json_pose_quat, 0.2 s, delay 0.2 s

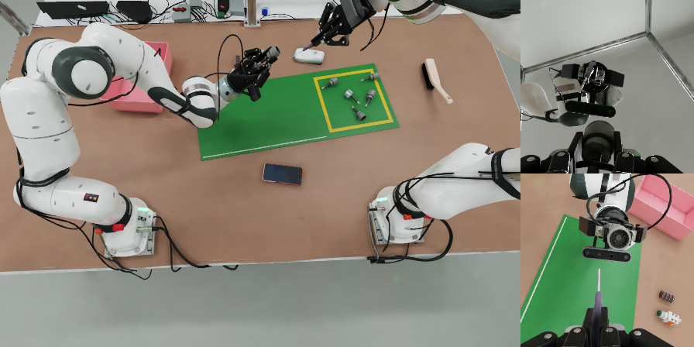R 445 -180 406, 1 63 -77, 90 33 29, 10. L 435 -42 367, 11 -75 66, 95 27 15, 32. Camera -174 26 1018, 31 -2 -95, -4 -100 1
{"right": {"position": [0.445, -0.180, 0.406], "rotation": [0.174, -0.500, -0.798, -0.289], "gripper": 0.010}, "left": {"position": [0.435, -0.042, 0.367], "rotation": [0.743, 0.302, 0.285, -0.525], "gripper": 0.032}}

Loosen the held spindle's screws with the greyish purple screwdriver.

{"right": {"position": [0.451, -0.179, 0.346], "rotation": [0.241, -0.477, -0.799, -0.277], "gripper": 0.000}, "left": {"position": [0.434, -0.042, 0.369], "rotation": [0.802, 0.333, 0.244, -0.431], "gripper": 0.000}}
